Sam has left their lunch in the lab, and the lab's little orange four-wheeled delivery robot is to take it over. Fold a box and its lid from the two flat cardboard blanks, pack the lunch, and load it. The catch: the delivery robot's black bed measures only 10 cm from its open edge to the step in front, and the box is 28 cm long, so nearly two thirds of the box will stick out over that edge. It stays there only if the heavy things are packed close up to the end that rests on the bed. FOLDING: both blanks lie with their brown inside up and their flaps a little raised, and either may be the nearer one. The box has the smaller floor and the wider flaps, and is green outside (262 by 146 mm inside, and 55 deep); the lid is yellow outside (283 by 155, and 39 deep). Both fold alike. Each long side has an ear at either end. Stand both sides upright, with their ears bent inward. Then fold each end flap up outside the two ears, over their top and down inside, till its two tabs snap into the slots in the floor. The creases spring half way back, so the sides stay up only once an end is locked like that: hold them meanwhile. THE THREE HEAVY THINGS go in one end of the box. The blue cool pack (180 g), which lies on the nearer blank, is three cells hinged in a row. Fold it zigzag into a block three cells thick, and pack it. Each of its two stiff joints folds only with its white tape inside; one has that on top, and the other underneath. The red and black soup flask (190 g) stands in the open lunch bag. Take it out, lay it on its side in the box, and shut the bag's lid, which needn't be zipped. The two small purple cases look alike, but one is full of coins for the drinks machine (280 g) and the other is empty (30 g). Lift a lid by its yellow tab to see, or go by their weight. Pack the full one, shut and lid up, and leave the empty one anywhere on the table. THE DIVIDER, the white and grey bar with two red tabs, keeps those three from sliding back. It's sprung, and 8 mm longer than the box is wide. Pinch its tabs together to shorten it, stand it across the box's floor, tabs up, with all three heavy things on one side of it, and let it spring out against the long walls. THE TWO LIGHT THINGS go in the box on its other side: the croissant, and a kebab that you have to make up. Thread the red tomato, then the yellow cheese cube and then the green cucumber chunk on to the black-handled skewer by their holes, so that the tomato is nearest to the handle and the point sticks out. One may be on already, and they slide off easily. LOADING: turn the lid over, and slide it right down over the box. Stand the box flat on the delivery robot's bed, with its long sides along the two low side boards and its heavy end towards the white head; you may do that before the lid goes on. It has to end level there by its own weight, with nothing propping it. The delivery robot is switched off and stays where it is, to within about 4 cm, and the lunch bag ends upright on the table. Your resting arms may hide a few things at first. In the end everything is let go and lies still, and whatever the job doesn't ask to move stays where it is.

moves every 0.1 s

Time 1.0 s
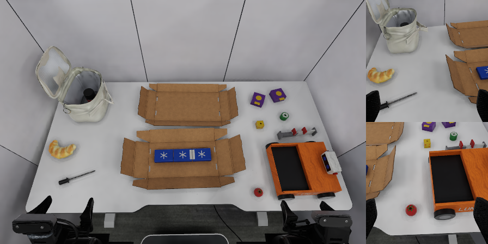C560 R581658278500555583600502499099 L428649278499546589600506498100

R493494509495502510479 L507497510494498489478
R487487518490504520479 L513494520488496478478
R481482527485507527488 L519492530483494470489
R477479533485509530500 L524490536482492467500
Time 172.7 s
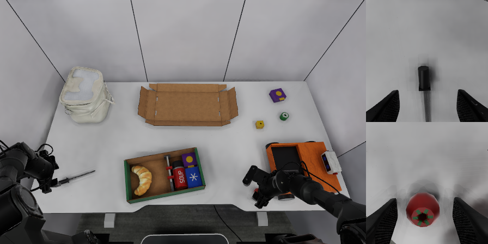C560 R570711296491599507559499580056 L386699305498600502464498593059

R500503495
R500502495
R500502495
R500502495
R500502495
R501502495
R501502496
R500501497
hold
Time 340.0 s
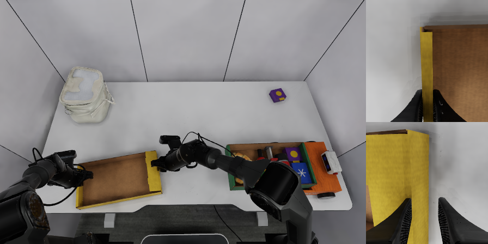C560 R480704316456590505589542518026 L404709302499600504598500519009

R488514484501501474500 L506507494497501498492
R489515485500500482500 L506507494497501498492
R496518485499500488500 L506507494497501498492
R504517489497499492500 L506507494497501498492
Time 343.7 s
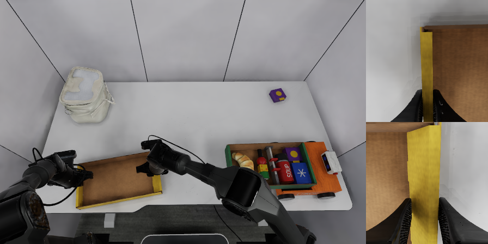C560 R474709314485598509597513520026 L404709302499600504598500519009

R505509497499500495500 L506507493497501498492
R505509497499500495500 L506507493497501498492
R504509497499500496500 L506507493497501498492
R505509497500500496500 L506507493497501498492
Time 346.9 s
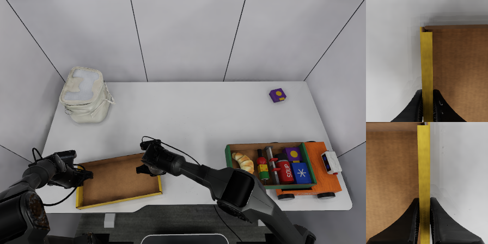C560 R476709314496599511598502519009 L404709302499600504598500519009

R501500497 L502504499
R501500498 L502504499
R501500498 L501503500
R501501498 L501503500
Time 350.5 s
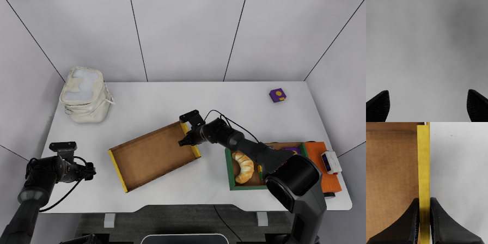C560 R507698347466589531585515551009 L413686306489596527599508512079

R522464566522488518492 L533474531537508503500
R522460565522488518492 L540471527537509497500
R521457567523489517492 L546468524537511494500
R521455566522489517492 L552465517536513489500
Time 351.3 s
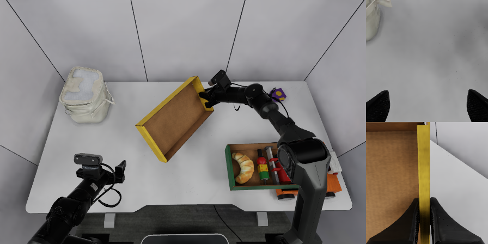C560 R517677383429555544559514579009 L442676313516562577599491486079

R509479519506497507492 L555459516522511472500
R505490507502501504492 L539464514515508476500
R501493503500501503492 L539466516510510476500
R501493504500502503492 L543467518507512474500
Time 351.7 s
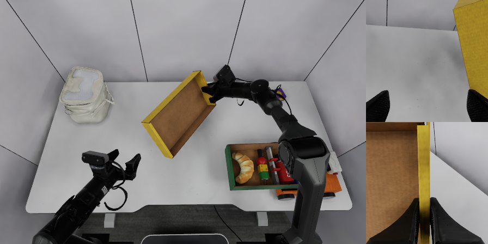C560 R519674388425550543555513582009 L458668317540541582591469472079

R502493504500502503492 L552467515502515470500
R502493504500503502492 L557465512500518467500
R502492504500503502492 L540470507500513475500
R502492504500503502492 L522476505502508485500
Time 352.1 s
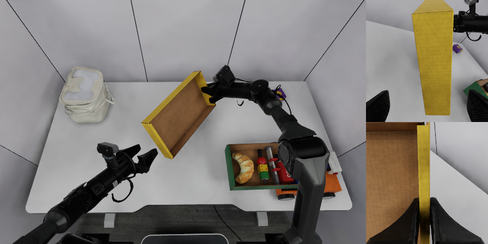C560 R519674387424550543555513582009 L472664320561531573574445462079

R502492504500503502492 L508480505504502493500
R502492504501503502492 L504481506504500496500
R502492504501503502492 L503482506505500496500
R503492504500503502492 L502482506505500496500
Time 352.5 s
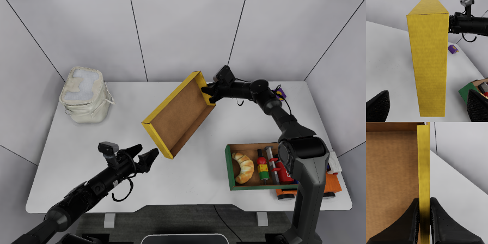C560 R519674387424550543555513582009 L473664320563530572572443461079

R503492504500503502492 L502483506505500497500
R502492504500503503492 L502483506504500496500
R503492504500503502492 L503483505504500496500
R503492504500503502492 L503483505504500496500
R503492504500503502492 L502483506505500497500
R503492504500503502492 L502483506505500497500
R503492504500503502492 L502483506505500497500
R503492504500503502492 L502483505505500497500
R503492504500503502492 L503483506505500497500
R503492504500503502492 L502483506505500497500
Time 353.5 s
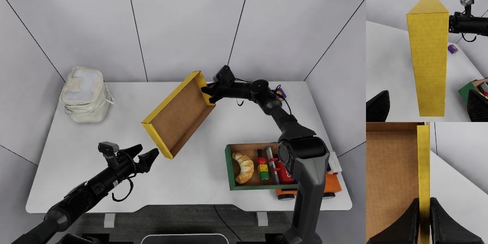C560 R519674387424550543555513582009 L473664320563530572572443461079

R502492504500503502492 L502483506505500497500
R502493504 L502483506505500497500
R502493504 L502483506505500497500
R502494504 L502483505505500497500
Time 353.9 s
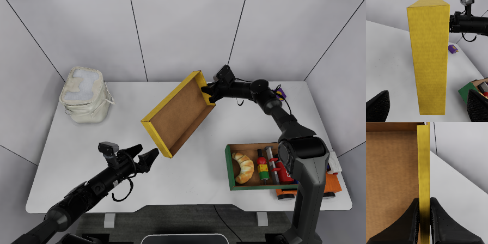C560 R519674388424549543556514582009 L473664320563530572572443461079

R502494503 L503483505505500497500
R502495503 L503483506505500497500
R502495503 L502483506505500497500
R502495503 L501483506505500497500
R502495503 L502482506505500497500
R502495503 L507483512504500495488
R502495503 L511483519504500494488
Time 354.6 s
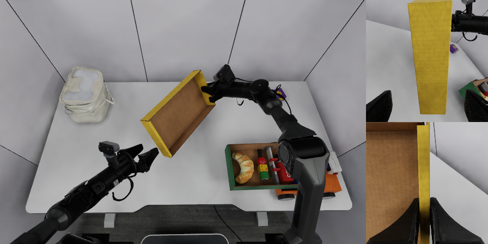C560 R519673388424549543556515582009 L473664321563531571572443461071

R502496502 L510482518504500494494
R501497501 L511481517505500495500
R501498501 L511481516506500495500
L512482516506500495500
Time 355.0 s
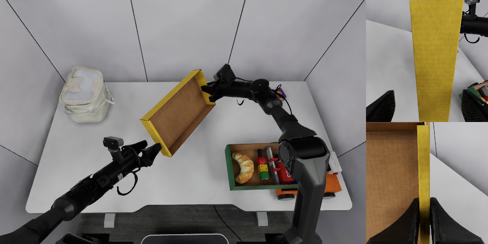C560 R519673388424548543556515582009 L476665325563531571571441462068

L509482514506500495500
L508482513506500496500
L508482512506500496500
L509482512506500496500
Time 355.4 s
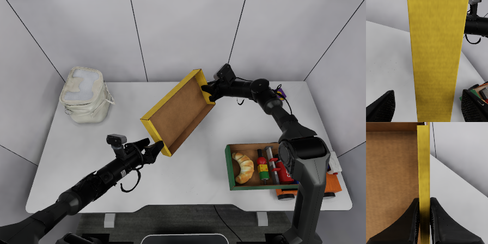C560 R519672388424548544556514581009 L477666327564530571571441462068

L510482513506500496500
L509482512506500496500
L506481510506500496500
L505480508505499496500
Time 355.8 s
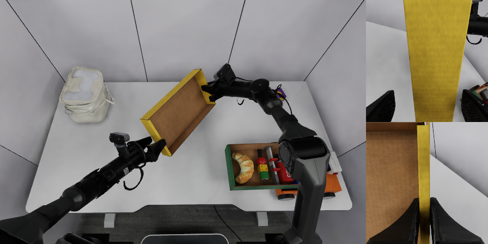C560 R519672388424548544556514581009 L479666328564530571571441461068

L504480507505499496500
L503481507505499496500
L502482507505499496500
L502482507505499496500
L502482507505499497500
L502482507505500497500
L502482507505500497500
L502482507505499496500
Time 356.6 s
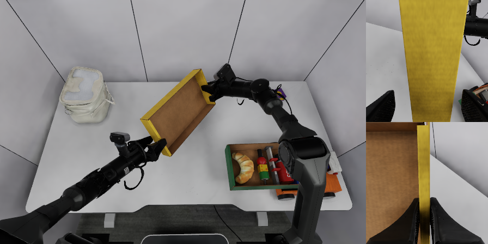C560 R519672388424548544556514581009 L479666328564530571570441461068

L502482506505499496500
L502483506505499496500
L502483506505499497500
L502483506505500497500
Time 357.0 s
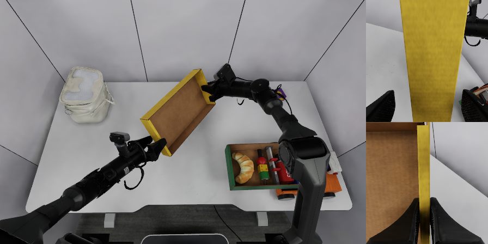C560 R519672388424548544556514581009 L479666329564529571571441461068

L502483506505500497500
L502483506505500496500
L502483506505500496500
L503483506505500496500
L503483505505500497500
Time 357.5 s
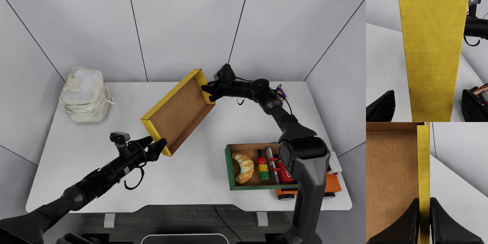C560 R519672388424548544556514581009 L479666329564529571570441461068

L503483505505500497500
L502483506505499497500
L501483506505499497500
L502483506505500497500
L502483506505500497500
L502483506505499497500
L502483506504499496495
L502483506505500497495
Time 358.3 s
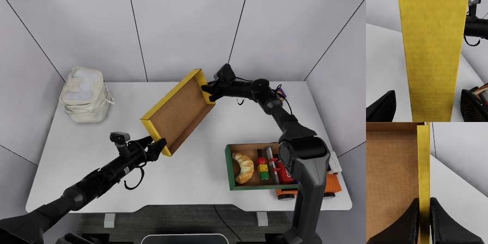C560 R519672388424548544556514581009 L479666329564529571570441461065

L502483506504499497490
L502483506504499496490
L502483506504499497490
L502483506505499497490
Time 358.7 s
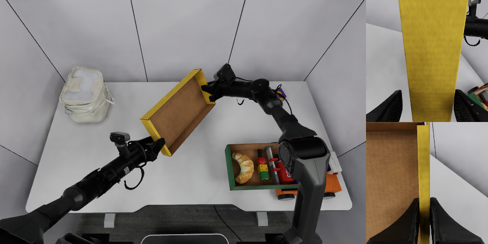C560 R519672388424548544556514581009 L479666329564529571570441461051

L502483506504499496490
L501483506504499497490
L501483506504499497490
L501483506504499496490
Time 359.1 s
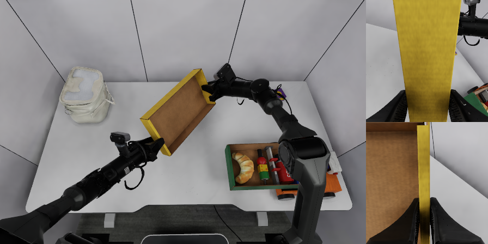C560 R519672388425548545557514581009 L480666329564529571570441461042

L501483506505499497495
L501483506505499497495
L501483506504499497495
L501483506504499496505
L501483506504499496500
L501483506505499497500
L501483506505499497500
L501483506504499496500
L501483506504499496500
L501483506504499496500
L501483506505499497500
L501483506505499497500
L501484506504500497500
L501484506504499497500
L502483505504499496500
L502484505504500497500
L501484506504499497500
L501484506504499497500
L502484505504500497500
L501484506504499497500
L501484505504499497500
L501484505504499497500
L501484506504499497500
L501484506504499496500
L501484505504499497500
L501484505504499497500
L501484506504499497500
R503499498500499500540 L501484506504499497500
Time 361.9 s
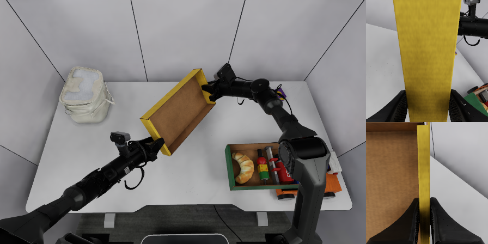C560 R519672388425548545557514581013 L480665329564529571570441461042

R505497496500499500540 L501484505504499497500
R515492491500500500533 L501484505504499497500
R525487488501501499513 L501484505504499497500
R537487487499503498500 L503484505506501498500
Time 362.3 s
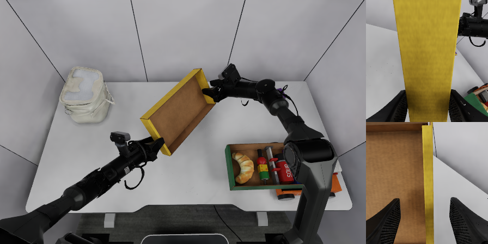C560 R523669385424548544557516580049 L480665329564529571570441460042

R545489488497505496500 L505484505507502500500
R557496490492511494500 L510484505511504503500
R567503492488516491500 L514485504514507506500
R574507492485520490500 L520486503518510510500
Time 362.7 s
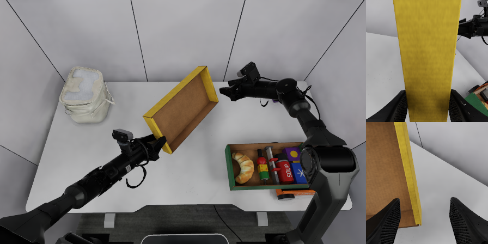C560 R541665382433555549568520571049 L482664330566527570572449453042

R577509491485522489500 L523485503521512513500
R579508487485524489500 L529484502525515516500
R580506485486525489500 L532484501527517517500
R581504482487527490500 L535485499530518518500
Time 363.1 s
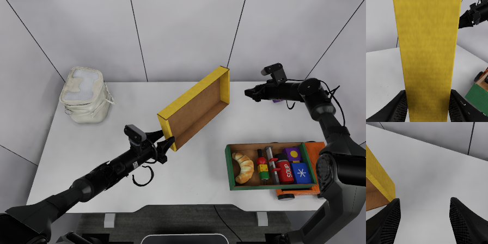C560 R566666379453569554586522547049 L490662331571525565570475433042

R582502480489528490500 L536485498531518518500
R582500476490530490500 L537485497532518518500
R582499473491530490500 L537485496532518517500
R582496470493531490500 L537486494533518516500
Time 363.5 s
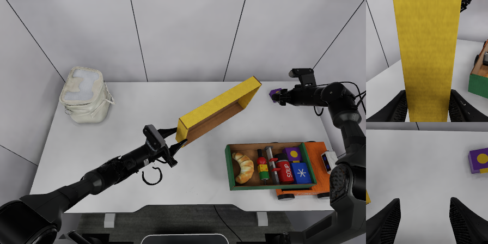C560 R591665370477579556597518514049 L501660330578523558557513419042

R582493468494532490500 L537487492533517516500
R581490465496533489500 L537487491534517515500
R580487463497533489500 L537487491534517514500
R578484459499533489500 L536487490534516513500
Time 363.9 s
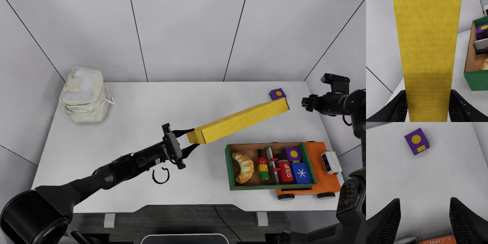C560 R615661359505584554597509477049 L511660328584521550534550421042

R577482457500533488500 L536487489534516512500
R553487471501523490500 L536487487535516511500
R530492486501512493500 L536488486535516510500
R514497498501503495500 L536488484535516509500
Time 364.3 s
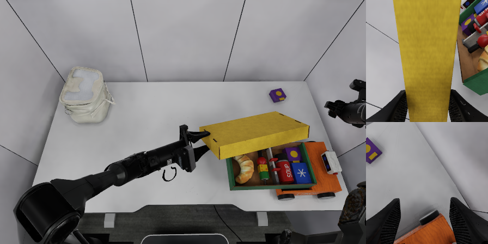C560 R630658349524583550588503453049 L522659324589519542511579440042

R507498502501500496500 L537488483535516508500
R506498503502499496500 L536489482536515507500
R506498503501499496500 L535489481536515507500
R506498503501499496500 L535490480536514505500
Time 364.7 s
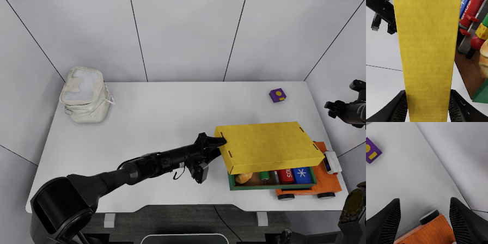C560 R630658349524583550588503453049 L533660319593517532492596472042

R506498504502499496500 L534490479535514504500
R506498504502499496500 L530494481531512503500
R506497504501499496500 L525497483527510502500
R506497503501499496500 L516495489518507499500
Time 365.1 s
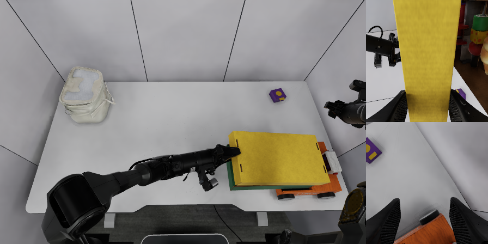C560 R630658349524583550588503453049 L542662313596516524482598506042

R506497503501499496500 L509492495509504497500
R506497503501499496500 L505488499503501496500
R506497503501499496500 L504487500501500496500
R506497503501499496500 L503488500501500496500
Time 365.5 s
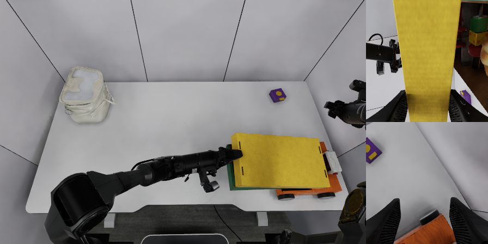C560 R630658349524583550588502453049 L543662313596516523482598511042

R506497503501499496500 L503488500501500496500
R505497504502499497500 L503488500501500496500
R504498503 L503489500501500496500
R503499502 L503489500501500496500
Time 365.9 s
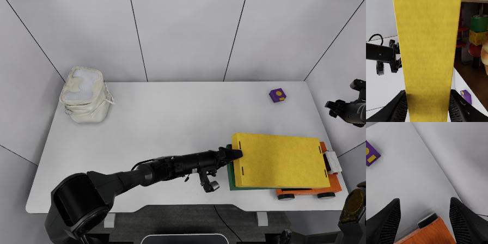C560 R631657350526582551589501454049 L543662313596515523482598511042

R502500501 L503489500501501496500
L503489499500501496500
L503488500500500496500
L503488500500500496500
L503488499500501496500
L503489499500501496500
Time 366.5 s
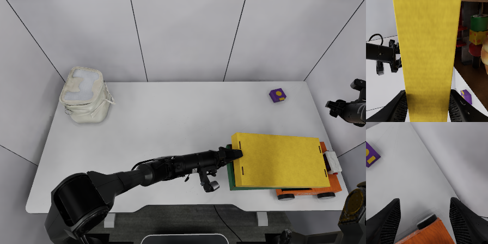C560 R632657350526582552589501454049 L543662313596515523482598511042

L503488500500500496500
L503489499500500496500
L503489499500501496500
L502489499500501496500
L502489500500500496500
L502489500500500496500
L502489500500500496500
L503489500500500496500
L503489499500501496500
L502489500500501496500
L503492499500501495500
L504495499501501494500
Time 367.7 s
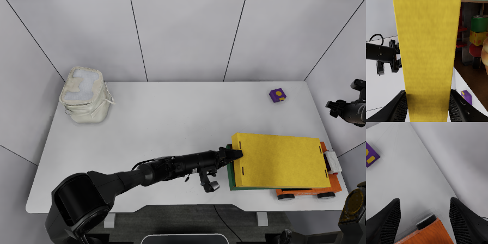C560 R632657350526582552589501454049 L543662313596515523482598511042

L505498499501501494500
L504500499501500494500
L503501499501500494500
L502501498501500494500
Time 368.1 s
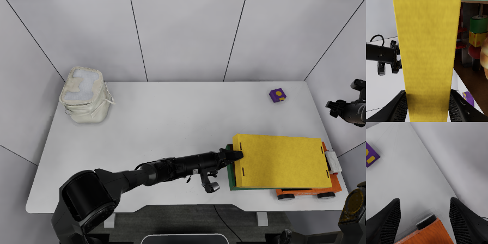C560 R632657350526582552589501454049 L544665313597512522485598513042

L502502498500500494500
L501502499500500495500
L500500500500500495500
L500498502500500496500
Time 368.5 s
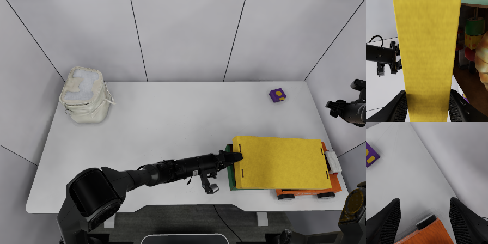C560 R632657350526582552589501454049 L544668313597510522487598513042

L500496504500500496500
L499494507500500497500
L500493509500500496500
L500491510500500496500
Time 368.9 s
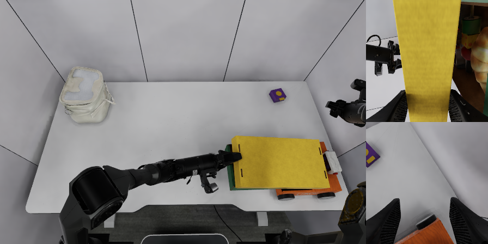C560 R632657350526582552589501454049 L544669314597510522487598512042

L501490507500500496500
L501489504500500496500
L501489502500500496500
L501489501501500496500
L501490501501500496500
L501490502501500496500
L501490502501500496500
L501490502500500496500
L501489502500500496500
L501489502501500496500
L501489502500500496500
L501489502500500496500
L501489502500500496500
L501489502500500496500
L501489502500500496500
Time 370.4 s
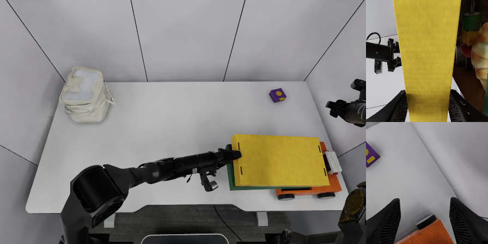C560 R632657350526582552589501454049 L544669315597509523488599512042

L501490502501500497500
L500493501
L500496501
L500496501
L500496501
L500497500
L500497500
L500497500
L499497501
L499497501
L499500499500500500500
L498502498500500501500
L498503497500499502500
L497505497500499503500
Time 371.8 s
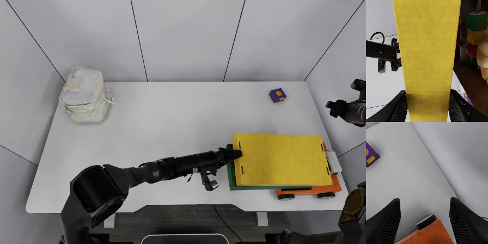C560 R632657350526582552589501454049 L544668315597508522489599512042

L496506500500499503500
L496505501500499503500
L497504503
L497504505
L497504504
